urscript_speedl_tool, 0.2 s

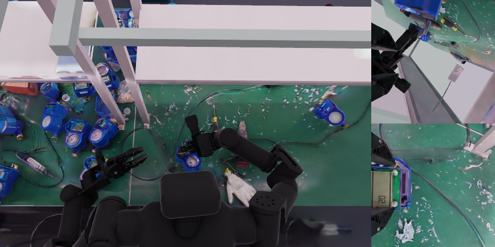R 43 1248 317, -22 96 19, 92 14 36, 69. L -166 1153 263, 86 1 51, -25 -86 44, 39. Camera 1392, 2 95 33, 100 -2 0

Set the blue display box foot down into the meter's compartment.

speedl(in_tool([-0.002, -0.003, 0.002, 0.00, 0.00, 0.00]), a=5) # right
rq_move(190) # right
speedl(in_tool([0.001, -0.001, -0.002, 0.01, 0.00, 0.00]), a=5) # left
rq_move(161) # left
